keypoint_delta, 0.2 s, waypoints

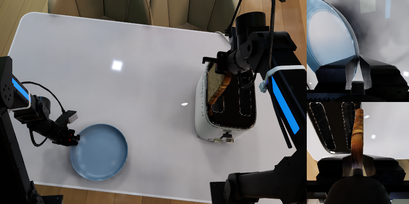R 245 606 370, 1 93 36, -99 -3 11, 19. L -245 903 213, 45 88 -14, -85 47 25, 7. Camera 940, 5 92 39, 100 -5 0

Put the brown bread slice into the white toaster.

R509500504500498499538502495 L501509498506497499495504502
